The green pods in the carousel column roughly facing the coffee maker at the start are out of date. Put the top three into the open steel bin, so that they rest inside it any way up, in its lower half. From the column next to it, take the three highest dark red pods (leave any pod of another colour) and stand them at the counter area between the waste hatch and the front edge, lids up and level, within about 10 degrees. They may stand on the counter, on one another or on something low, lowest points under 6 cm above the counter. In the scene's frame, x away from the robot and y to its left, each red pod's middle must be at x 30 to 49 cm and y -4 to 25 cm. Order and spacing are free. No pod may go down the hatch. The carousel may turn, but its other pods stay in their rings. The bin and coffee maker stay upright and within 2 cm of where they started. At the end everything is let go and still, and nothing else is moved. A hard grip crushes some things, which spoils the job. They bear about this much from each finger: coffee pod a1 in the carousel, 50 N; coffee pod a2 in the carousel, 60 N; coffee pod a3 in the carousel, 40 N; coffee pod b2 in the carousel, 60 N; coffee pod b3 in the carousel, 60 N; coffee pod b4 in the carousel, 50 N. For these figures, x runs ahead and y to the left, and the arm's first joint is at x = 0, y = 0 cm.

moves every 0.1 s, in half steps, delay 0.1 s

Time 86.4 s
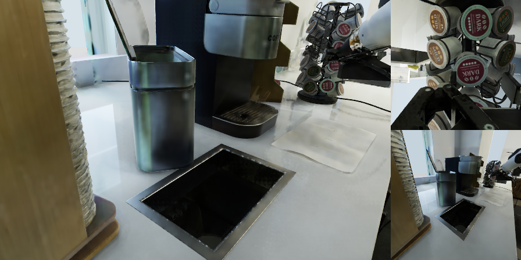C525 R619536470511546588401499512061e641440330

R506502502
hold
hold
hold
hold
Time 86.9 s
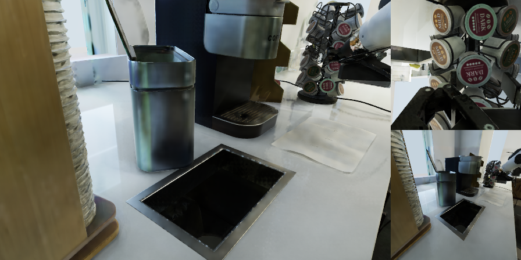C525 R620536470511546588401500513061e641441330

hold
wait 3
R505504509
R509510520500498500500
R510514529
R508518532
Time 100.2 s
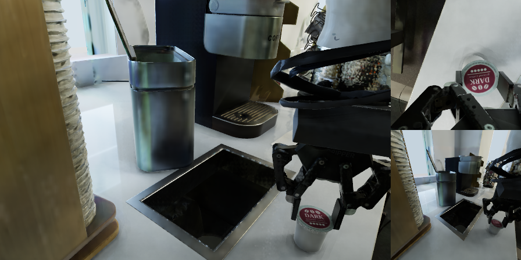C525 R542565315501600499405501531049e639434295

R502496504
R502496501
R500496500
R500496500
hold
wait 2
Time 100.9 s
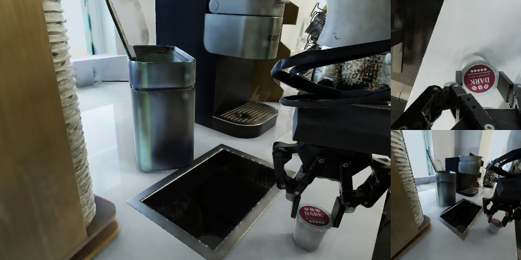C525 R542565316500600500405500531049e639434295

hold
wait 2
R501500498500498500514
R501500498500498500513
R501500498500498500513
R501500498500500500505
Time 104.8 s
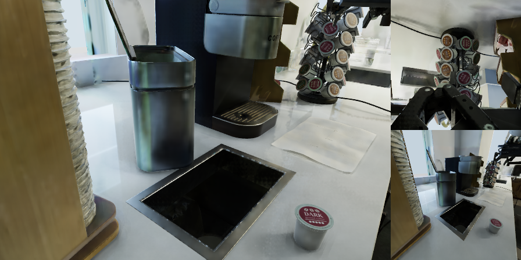C525 R595506425526565572406500534062e649435289

R526552711526530487500
R524560698523528490500
R529562685520526491500
R534560663517520491500
R539558646515516491500
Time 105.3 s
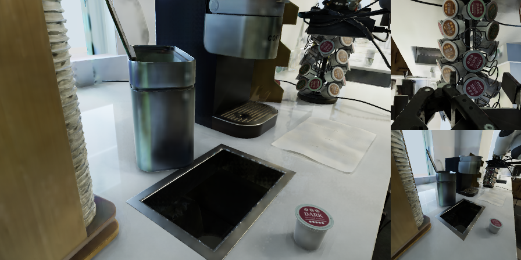C525 R602514455541551576412499548062e637436313

R541550622512512492500
R541544602509508492500
R531534576506506492500
R523528557504506495500
R514520540
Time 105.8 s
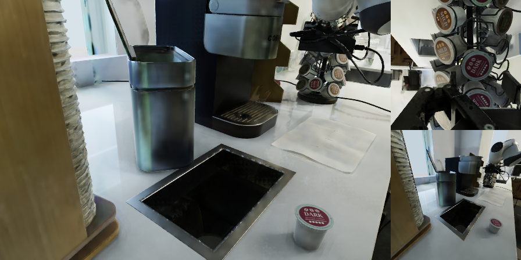C525 R608520470545545577414499551062e633440327

R511514532
R510512526
R511512522
R512514520
R512516520
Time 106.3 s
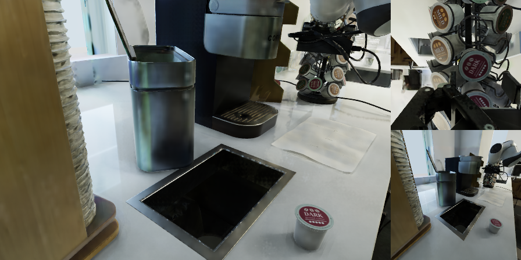C525 R608520471545545577414499551062e633441329

R511516519
R507512513
R502506507
hold
R498494499
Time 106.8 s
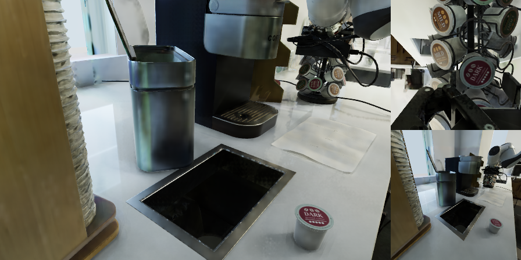C525 R609523474547544576415500552062e632442332

R500494497
R499496494
R499498494
R499498494
R499498494
R499498494
R499498494
R501498493
R502498494
R502498494
R502500494
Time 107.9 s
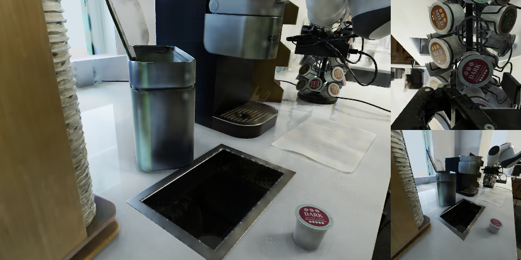C525 R609522474547544577415500552062e632442332

R502500494
R502502494
R502502497
hold
hold
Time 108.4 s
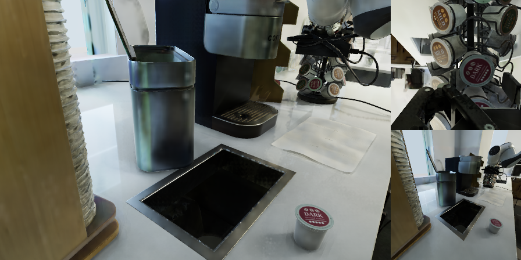C525 R609522474547544576415500552062e632442331

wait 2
R504506511
R509512520
R513514528
R514518534
R508520535
R503518535
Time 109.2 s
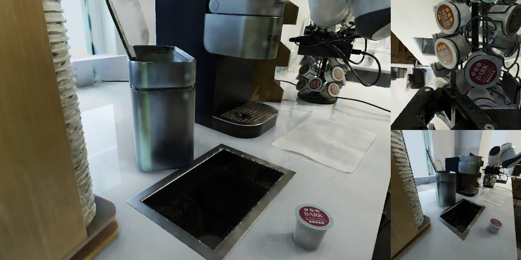C525 R612523474548544576416501554062e632442332

R497514533
R493512531
R492510529
R490510528
R493510525
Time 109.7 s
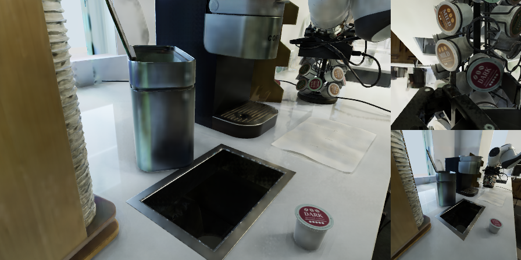C525 R612524476548544576415501553062e632443333

R495508519
R497506510
R498500503
hold
R498496496
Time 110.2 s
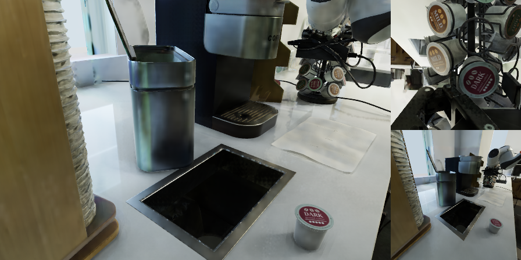C525 R612525479547544576415500552062e632444336

R499496494
R499498494
R501498493
R501498493
R501498493
R501498493
R501498493
R502498494
R502498494
R502498494
R502500494
R501500496
R502500497
hold
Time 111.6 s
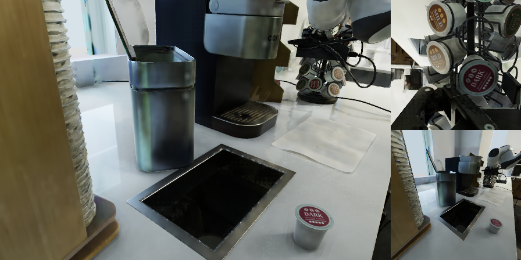C525 R612525478547544577415500552062e632444335

hold
hold
hold
R502502501500502500478
R502500501500502500478
R502500501500502500481
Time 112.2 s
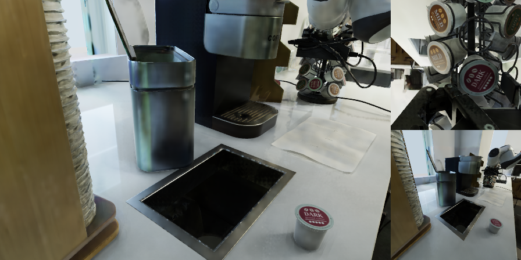C525 R612525478547544576415500552050e632444335

R502500501500502500490
R502500501500502500491
R502500501500502500491
R502500501498502499491
hold
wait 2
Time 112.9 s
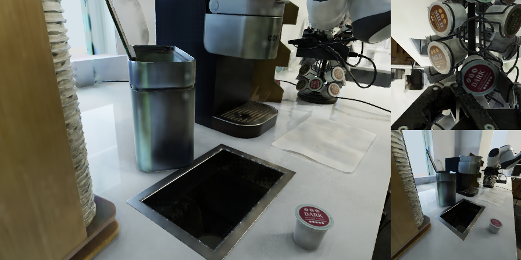C525 R612525478547544576415500553049e632444335

hold
hold
R499502504
R499502504
R499502504
R499502504
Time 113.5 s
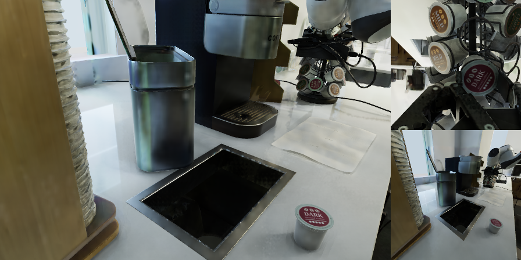C525 R612525478548545576415500553049e632444335

R499502504
R499502504
R499502504
hold
hold
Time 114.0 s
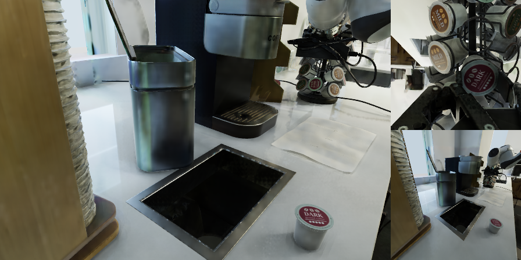C525 R612525478548545576415501553049e632444335

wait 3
R501498496504496498490
R500494490508494496490
R503494487512488494490
R507494485515484494490
R511496480517482495490
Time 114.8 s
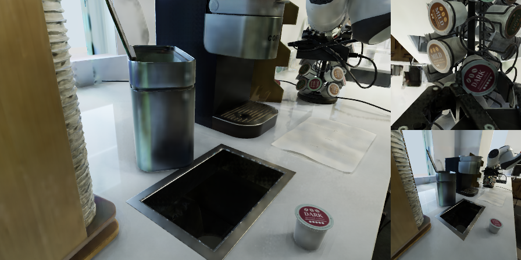C525 R612525479547540579413503550049e632444335

R512496476517478498490
R510496472514476501490
R509496469510476503490
R507496469506480505490
R504496470505482507490
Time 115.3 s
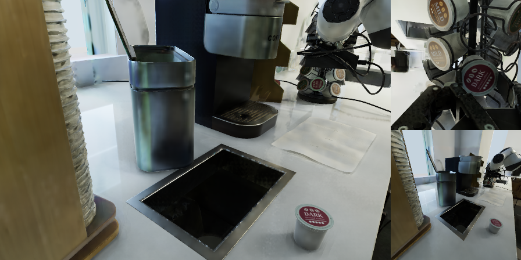C525 R614524479540532586409503541049e633443333

R497494465503486505490
R493494461503490505490
R487492452503492505490
R484490446505492507490
R481484441505494507490
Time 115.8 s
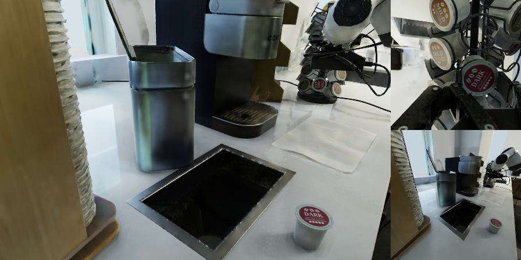C525 R615524477537531588407503538049e634442331

R479480437503494505490
R477476433503494505490
R478474428503496505490
R482476432503498505490
R486478438
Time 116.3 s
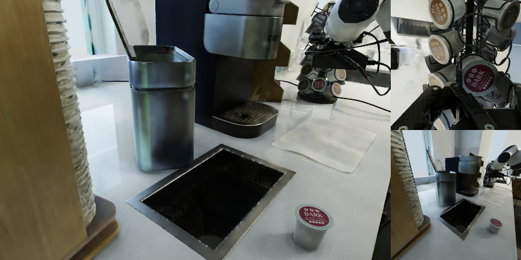C525 R611522471534531589407502536049e635440327

R493484448
R495490458
R499494463
R498496468
R497496469
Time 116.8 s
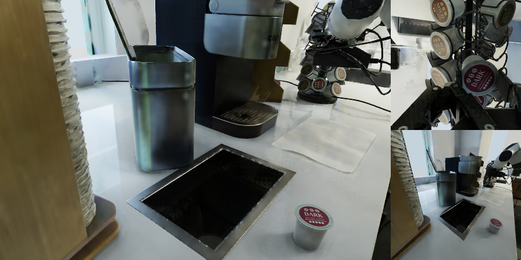C525 R611520469535531589407501536049e636438323

R497494469
R497494472
R499494479
R502496488
R502500497
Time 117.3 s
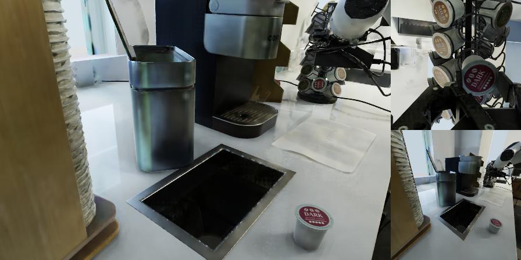C525 R610519464534530589406500535049e636438321

R503502502
R501504506
R499502507
R498502506
R497502507
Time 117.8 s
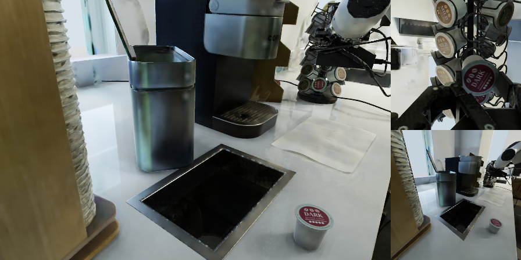C525 R611520464534530589407500536049e637437320

R495502506
R495502506
R497502507
R498502506
R498502506
R498502506
R498500506
R498500506
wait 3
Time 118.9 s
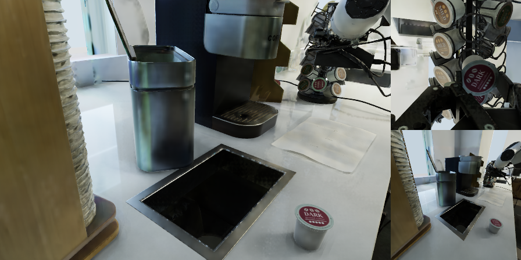C525 R610520465534530589407500536049e637437320

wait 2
R491490473494498501490
R481480447490498503490
R463464402478496508490
R450450360467492509490
R441438325458488510490
R440434303454484512490
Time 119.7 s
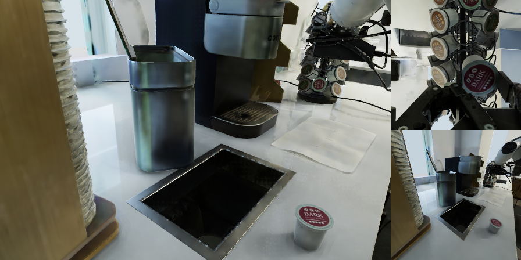C525 R603516454531543585406499535049e640436311

R440444290452482513490
R440458286449482513490
R443484286449484513490
R446504288448488510490
R448528292450490508490
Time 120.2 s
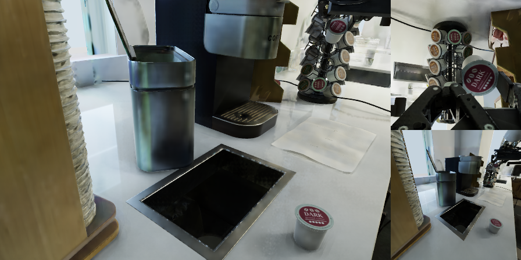C525 R588507420519569569404498528049e651435289

R447542297451492510490
R447558304451496510490
R447566310454498509490
R448572312454500509490
R447576317454500509490
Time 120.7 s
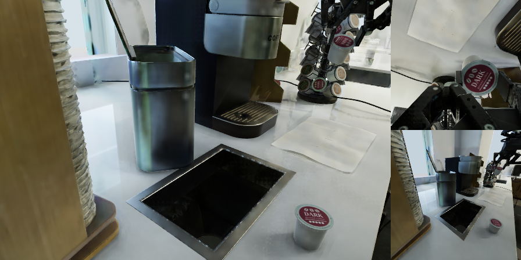C525 R575516386513587547404499527049e660436283

R448580318456502511490
R449580321457506512490
R451582328460506512490
R451584333461508510490
R452590349464506510490
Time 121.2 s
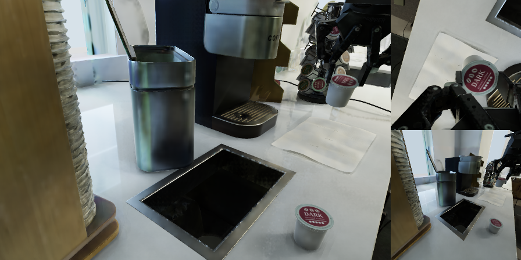C525 R563530355506597523404500528049e661436284

R449594359465506508490
R450600380470504509490
R451604394473504509490
R464604420478504508490
R472602439485504506490
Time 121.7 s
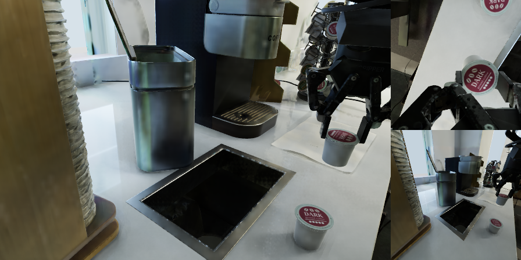C525 R555547334503600506404501529049e656435289

R484590462489504504490
R493580474492504504490
R495562481495504503490
R497550485495504503490
R498534486498504503490
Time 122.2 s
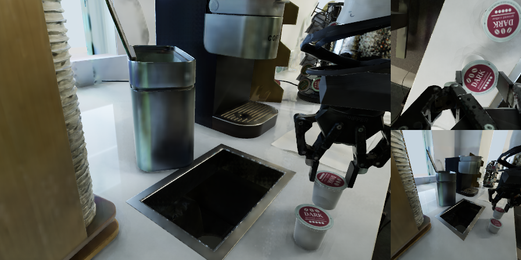C525 R553561331502600502404501529049e648434294

R498526486
R500516487
R500508487
R500504490
R500502490
